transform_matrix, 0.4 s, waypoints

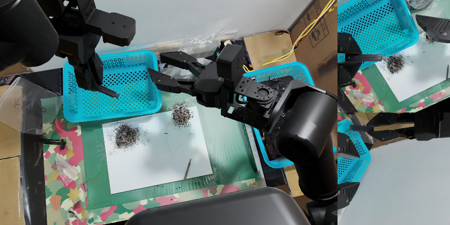R 419 -10 213, 62 71 -34, 70 -69 -17, 46. L 406 147 212, -20 8 -98, -85 48 21, 14. Camera 152 17 773, 26 -5 -97, -19 -98 0
right matrix: 0.353 0.703 0.617 0.419 0.139 -0.691 0.709 -0.010 0.925 -0.165 -0.342 0.213; gripper: 0.046
left matrix: -0.490 -0.848 -0.201 0.406 -0.871 0.485 0.078 0.147 0.032 0.213 -0.976 0.212; gripper: 0.014

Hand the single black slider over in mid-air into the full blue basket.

right matrix: 0.366 0.776 0.513 0.396 0.163 -0.596 0.786 0.035 0.916 -0.204 -0.344 0.210; gripper: 0.045
left matrix: -0.491 -0.847 -0.204 0.405 -0.871 0.485 0.081 0.148 0.031 0.217 -0.976 0.212; gripper: 0.000
